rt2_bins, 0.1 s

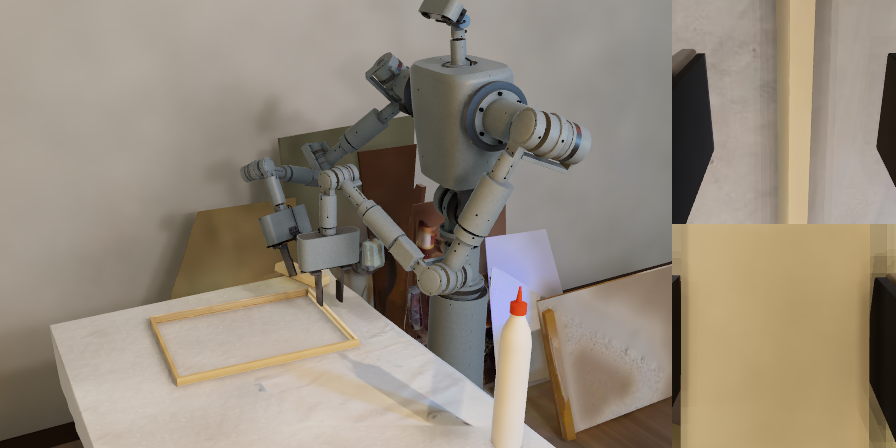R 378 -197 24, -19 38 -91, 90 43 0, 51. L 383 76 57, -1 1 -100, -100 -7 1, 46. Camera 945 1679 875, -32 -88 -34, -94 34 0

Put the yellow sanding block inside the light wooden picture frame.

0 128 128 128 128 128 128 227 129 128 129 128 128 128 125
